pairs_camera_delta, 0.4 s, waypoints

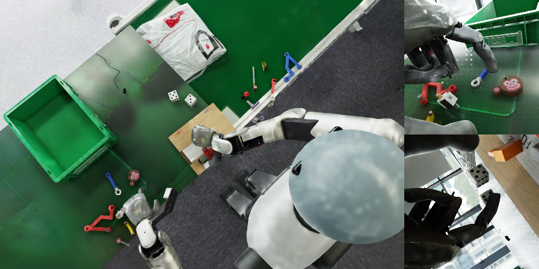R 7 16 1185, 3 -34 94, -100 -5 2, 49, tips 95 92 104, 39 157 136, 15 103 70, -4 109 76, -20 105 68. L -206 248 1063, 1 -6 100, 67 75 3, 56, tips 98 -96 97, 41 -162 135, 15 -101 70, -3 -112 70, -17 -107 70. Camera 1236, -1 -18 -98

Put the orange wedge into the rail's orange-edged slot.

R: position x=+0 y=-2 z=+27 rotation rx=-0.3 ry=-0.2 rz=-2.9 grip=-24 thumb thumb_x=-3 thumb_y=+8 thumb_z=+0 index index_x=+0 index_y=-15 index_z=-2 | L: rotation rx=+0.0 ry=-0.1 rz=+0.0 grip=+4 index index_x=+0 index_y=+1 index_z=+0 middle middle_x=+0 middle_y=+0 middle_z=+0
